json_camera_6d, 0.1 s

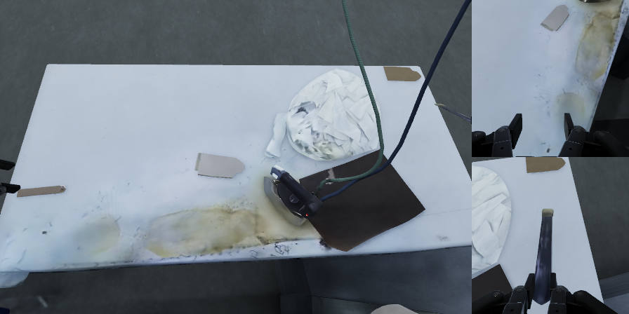R 656 -100 799, 1 11 99, 99 12 -3, 23. L -451 40 595, 36 23 91, 47 79 -38, 55. Camera 877, 7 -46 -89
{"right": {"position": [0.656, -0.100, 0.799], "rotation": [0.121, -0.987, 0.105, 0.993, 0.119, -0.027], "gripper": 0.023}, "left": {"position": [-0.451, 0.040, 0.595], "rotation": [0.806, -0.564, -0.177, 0.471, 0.794, -0.385], "gripper": 0.055}}

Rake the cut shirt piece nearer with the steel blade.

{"right": {"position": [0.674, -0.167, 0.871], "rotation": [0.082, -0.997, -0.007, 0.996, 0.082, 0.027], "gripper": 0.000}, "left": {"position": [-0.451, 0.041, 0.595], "rotation": [0.807, -0.564, -0.176, 0.471, 0.794, -0.385], "gripper": 0.054}}
